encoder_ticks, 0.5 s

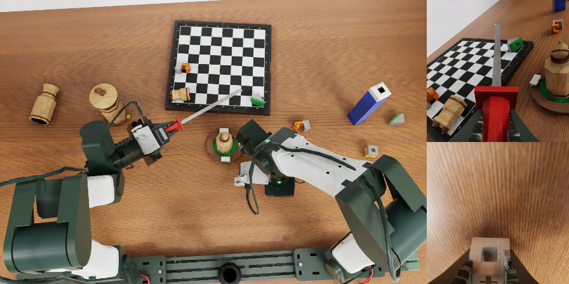R joints 36 97 48 -50 9 -48, 197 -142 20, -2 -23 -97, 99 -10 0, 24. L joints 2 96 21 49 57 41, 322 121 107, 53 -81 -24, -84 -45 -31, 20. Camera 8 26 895, 33 0 -94, -5 -100 -1
2452,3156,2596,1479,2156,1501,24,2072,3138,2281,2601,2694,2517,20

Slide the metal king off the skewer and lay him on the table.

2461,3155,2576,1478,2168,1503,0,2072,3138,2281,2601,2694,2517,0
